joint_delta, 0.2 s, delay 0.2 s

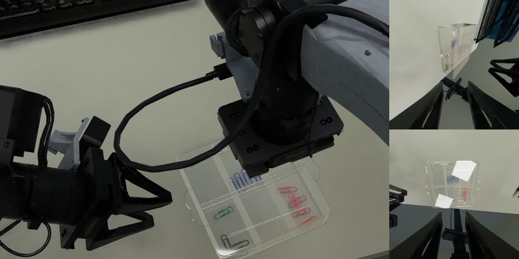R joints 29 98 85 -76 0 5, 274 -79 145, 1 1 -100, 40 -92 0, 43. L joints -9 84 34 -17 56 -41, 239 50 85, 9 -85 -51, 28 -48 84, 44. Camera 2 -7 707, 48 1 -88, 2 -100 -1

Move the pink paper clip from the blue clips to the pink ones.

R500500500500500500501 L542475557351528627501
